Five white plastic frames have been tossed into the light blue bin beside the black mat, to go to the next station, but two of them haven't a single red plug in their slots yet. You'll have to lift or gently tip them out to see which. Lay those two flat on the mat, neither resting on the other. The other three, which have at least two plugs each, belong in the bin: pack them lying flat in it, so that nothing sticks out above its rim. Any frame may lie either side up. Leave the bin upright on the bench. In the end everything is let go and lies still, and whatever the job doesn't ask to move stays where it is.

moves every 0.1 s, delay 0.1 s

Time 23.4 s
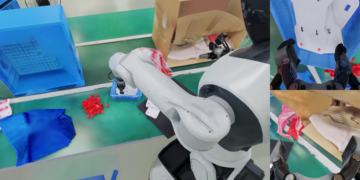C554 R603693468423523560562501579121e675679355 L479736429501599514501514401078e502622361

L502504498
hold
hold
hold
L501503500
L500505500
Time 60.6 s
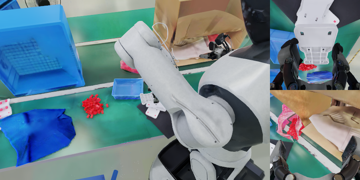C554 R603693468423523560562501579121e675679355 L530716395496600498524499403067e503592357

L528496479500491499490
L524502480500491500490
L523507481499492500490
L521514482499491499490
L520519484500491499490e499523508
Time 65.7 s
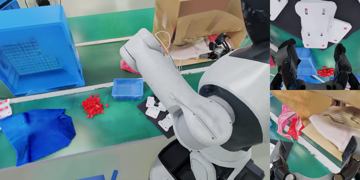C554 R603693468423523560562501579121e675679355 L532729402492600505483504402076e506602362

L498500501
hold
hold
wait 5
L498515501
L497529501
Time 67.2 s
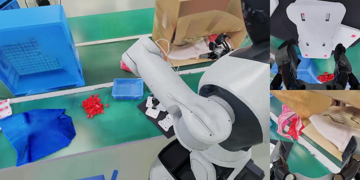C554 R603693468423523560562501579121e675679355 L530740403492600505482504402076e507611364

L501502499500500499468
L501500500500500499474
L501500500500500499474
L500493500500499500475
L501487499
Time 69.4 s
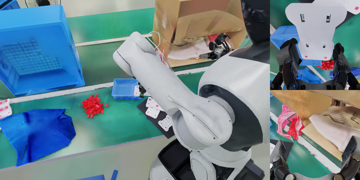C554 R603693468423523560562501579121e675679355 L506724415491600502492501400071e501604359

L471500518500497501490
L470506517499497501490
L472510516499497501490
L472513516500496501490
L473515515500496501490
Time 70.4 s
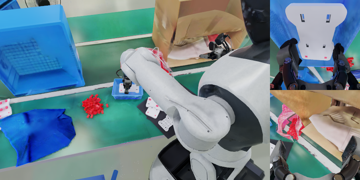C554 R603693468423523560562501579121e675679355 L486739427490599499500499400071e507624364

L500520500
L499511501
L500508500
L500504500500500500514
L500503500500500500508
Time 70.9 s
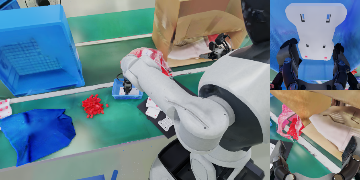C554 R603693468423523560562501579121e675679355 L486745426490599499500499400072e509631364

L500501500500500501505
Le505496504
L502482500e498476504
L499463501
L498453503
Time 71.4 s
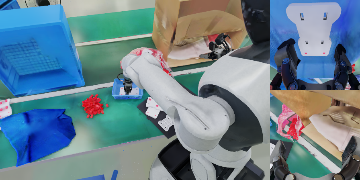C554 R603693468423523560562501579121e675679355 L487739426489599499500499400078e509626365

L500454501
L500473500
L500491501
L501501498
L500501498
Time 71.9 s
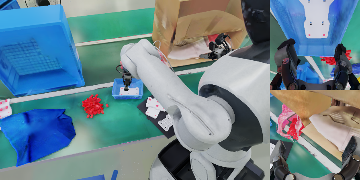C554 R603693468423523560562501579121e675679355 L487727427489599499499499400078e506613364

hold
hold
hold
hold
hold
hold
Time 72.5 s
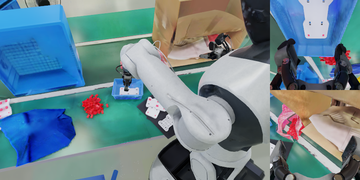C554 R603693468423523560562501579121e675679355 L487727426489599500500499400078e506611364

L514500494500502499500
L527500487500504499500
L533500483499505499500
L532499483499505499500
L532499484499505498500
L532499484499505498500
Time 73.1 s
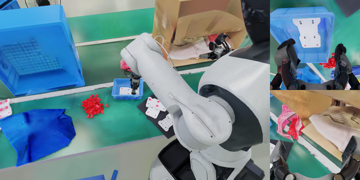C554 R603693468423523560562501579121e675679355 L503727418491600499491499400078e507605363

L532500484500505499500
L533501484500506499500
L534502483499506499500
L533503484499505499500
L533504484499505499500
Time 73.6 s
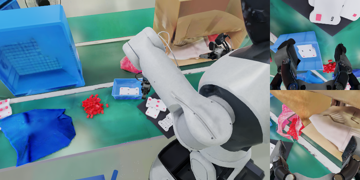C554 R603693468423523560562501579121e675679355 L518728411492600500483498401078e509602364

L532504484499505499500
L530504485499505499500
L526504488500504499500e499505501
L521504491500503499500e497507500
L513503494
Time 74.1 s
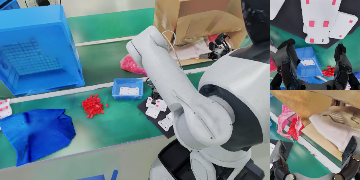C554 R603693468423523560562501579121e675679355 L532730404493600499476498403078e511602365

L510502496500502500500
L510501496
L512502494499502499500
L509502496
L508501496e496506499
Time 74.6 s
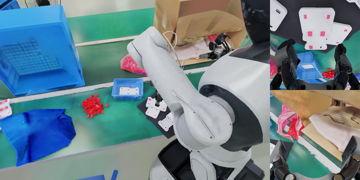C554 R603693468423523560562501579121e675679355 L536731402494600499474497404078e511603366

L508501497e495506498
L509502496500501499500
L508501496
L505501498
L503500500
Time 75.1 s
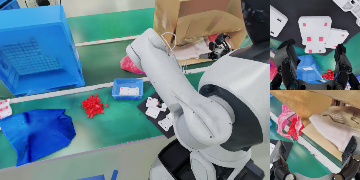C554 R603693468423523560562501579121e675679355 L539732401494600499473497404078e511605366

hold
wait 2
L500514501501501497500
L499528501502501494500
L497527498501500497500
L497519498
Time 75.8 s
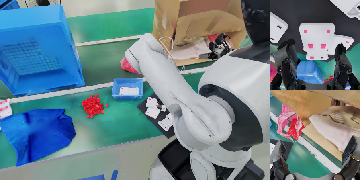C554 R603693468423523560562501579121e675679355 L539739401499600501472501404078e509610366

L500511500
L499508500e496510498
L499505501500500500466e495508498
L500502500500499499466
L499500501500500500477
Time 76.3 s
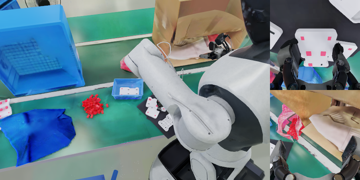C554 R603693468423523560562501579121e675679355 L539743401499600501472501404069e509614366

L499500501500500500477
L500494500500500500477
L500487500
L500476500
L499468500
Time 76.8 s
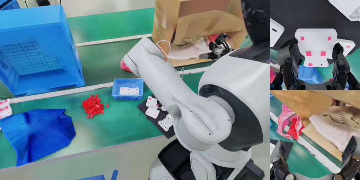C554 R603693468423523560562501579121e675679355 L539738401499600501472500404069e508612365

L499479501
L499493502
hold
hold
L491491506500498500490
L481483512500496500490
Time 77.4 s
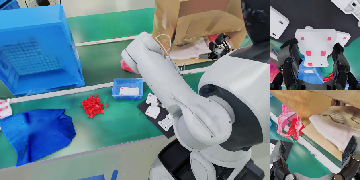C554 R603693468423523560562501579121e675679355 L538732401499600500472500404069e506605363

L475478517501495500490
L476478517501495500490
L476479517500495500490
L476479517500495500490
L476482518501495501490
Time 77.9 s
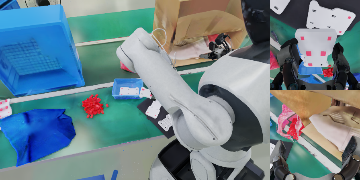C554 R603693468423523560562501579121e675679355 L526721408499600500480500402069e503600360

L476485517501495500490
L476492516501495500490e494501496
L474496517501494501490
L476503515500495500490
L475508515500495500490
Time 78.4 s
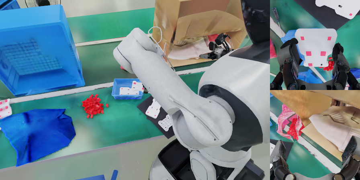C554 R603693468423523560562501579121e675679355 L514718417499600501488501401069e501600358

L474514515500494500490
L474517515500495500490
L475519514500495500490e508520510
L475520515500495501490e510521511
L476521514500496502490
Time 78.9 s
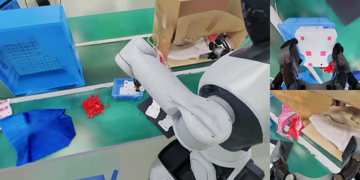C554 R603693468423523560562501579121e675679355 L502726424499600501498501400069e503610361

L478522512500496501490
L488528506
L495532502
L500527499
L499519499
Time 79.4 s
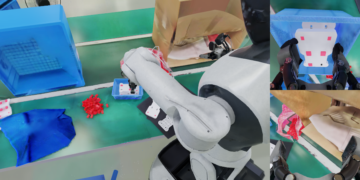C554 R603693468423523560562501579121e675679355 L496739427498600501501501400069e507623364

L499511500e509508504
L500508500e508504505
L497504500500500501514
L498502500500500500509
L499500500500500500506
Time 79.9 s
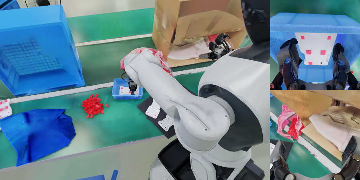C554 R603693468423523560562501579121e675679355 L496742427498600501501501400077e509625365

hold
L499485500
L500470500
L498461502
L499461501
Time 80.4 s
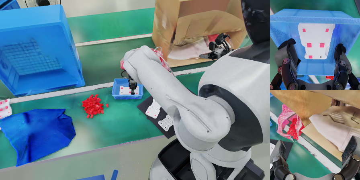C554 R603693468423523560562501579121e675679355 L496733427498600501501501400077e507619365

L500477500e502477501
L500492501e505491502
L499500499
hold
hold
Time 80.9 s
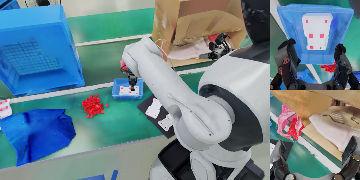C554 R603693468423523560562501579121e675679355 L496727427498600501501501400077e507611364

L508500491499492500500
L516499482499485501500
L522499478499483500500
L522498479499483500500
L521499479499483501500
L521499479499483501500
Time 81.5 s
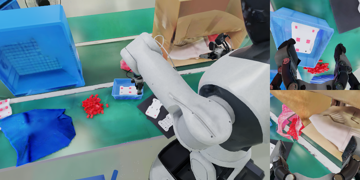C554 R603693468423523560562501579121e675679355 L506727416497600498536500407077e506605363

L521499478499483500500
L521498478499483500500
L521500478499483501500
L521502479499483501500e493500495
L521504479499483500500e491505495
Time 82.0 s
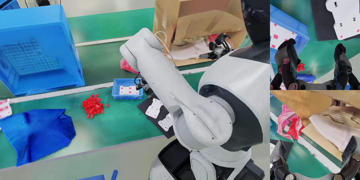C554 R603693468423523560562501579121e675679355 L514727406495600496562500422077e505602362

L523507479499483499500
L521509481498484500500
L517509484498487500500
L513507487499490500500
L508504492500495500500
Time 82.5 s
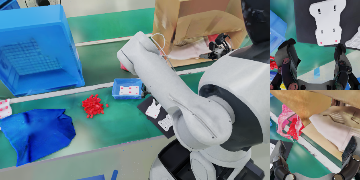C554 R603693468423523560562501579121e675679355 L522731397496600494581499441077e503605361

L507503493500495500500
L507504494500494500500e494507497
L508504493499495499500e494508497
L507503494499495499500
L506503495500495500500
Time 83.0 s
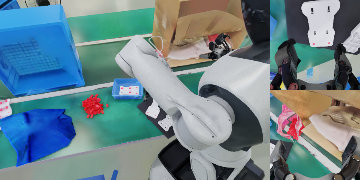C554 R603693468423523560562501579121e675679355 L525733394497600493586499449077e502607360

L506503494500495500500
L506503494499496499500
L504502497
L502500499
hold
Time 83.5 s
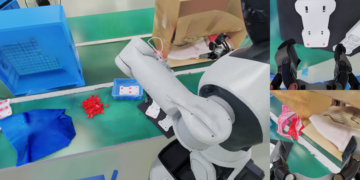C554 R603693468423523560562501579121e675679355 L527734392498600492588498453077e501610360

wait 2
L499514498502499500500
L497528495505500500500
L497528493
L499519495
L499511501
